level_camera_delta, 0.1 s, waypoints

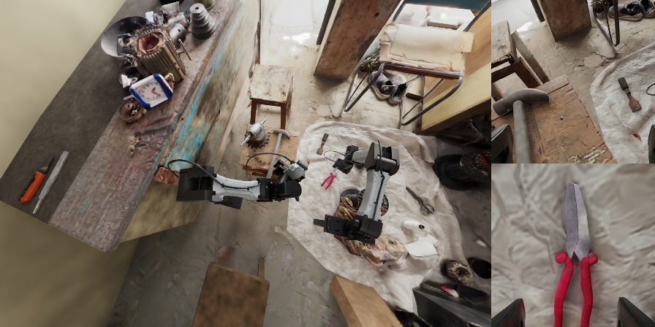R 551 1125 292, 10 100 0, 80 -8 -59, 56. L 138 653 206, 49 31 81, 79 24 -57, 79. Camera 804, -11 95 30, 99 12 0

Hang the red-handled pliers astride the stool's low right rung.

R516556498508506494499 L500501500500500500499
